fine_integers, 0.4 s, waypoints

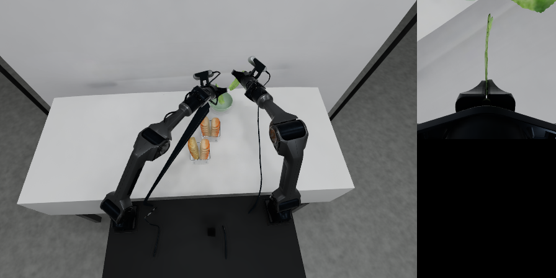R 572 -214 291, 86 4 -50, 22 86 45, 1. L 533 -85 230, 67 -33 -66, 10 93 -36, 0. Camera -190 -13 1071, 48 -3 -87, -5 -100 1
57218,-21433,29079,5233,20493,3605,52,53258,-8474,23017,-480,23417,-4841,35

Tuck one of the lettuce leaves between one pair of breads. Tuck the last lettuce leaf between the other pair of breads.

47027,-24259,36454,6907,21190,-148,0,44581,-7411,27798,966,24051,-1911,0
